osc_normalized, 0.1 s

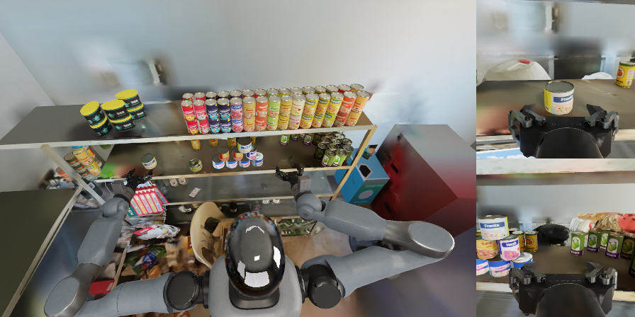R 539 -218 117, 96 9 -26, 9 -100 0, 94. L 615 555 51, 96 -8 -26, -8 -100 0, 98. Camera -127 27 923, 67 0 -74, -4 -100 -3

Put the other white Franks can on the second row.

[0.000, 0.000, 0.000, 0.000, 0.000, 0.000, -0.84, 0.004, 0.000, -0.003, 0.000, 0.000, 0.000, -0.91]
